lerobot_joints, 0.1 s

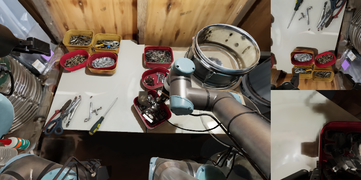R joints 81 -95 138 -130 -87 -38, 358 -158 56, -3 6 -100, -49 87 6, 4. L joints 72 -126 111 -103 -82 -15, 380 307 422, 48 -1 -88, 1 100 0, 87. Camera 74 10 762, 45 -3 -89, -2 -100 2
{"right_j1.pos": 81.1, "right_j2.pos": -95.4, "right_j3.pos": 137.7, "right_j4.pos": -130.1, "right_j5.pos": -87.2, "right_j6.pos": -38.3, "right_grip.pos": 4, "left_j1.pos": 72.0, "left_j2.pos": -125.6, "left_j3.pos": 111.1, "left_j4.pos": -103.5, "left_j5.pos": -82.1, "left_j6.pos": -15.1, "left_grip.pos": 99}

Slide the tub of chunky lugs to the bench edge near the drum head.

{"right_j1.pos": 76.8, "right_j2.pos": -97.3, "right_j3.pos": 139.3, "right_j4.pos": -129.4, "right_j5.pos": -87.3, "right_j6.pos": -39.2, "right_grip.pos": 0, "left_j1.pos": 72.0, "left_j2.pos": -125.6, "left_j3.pos": 111.1, "left_j4.pos": -103.5, "left_j5.pos": -82.1, "left_j6.pos": -15.1, "left_grip.pos": 100}
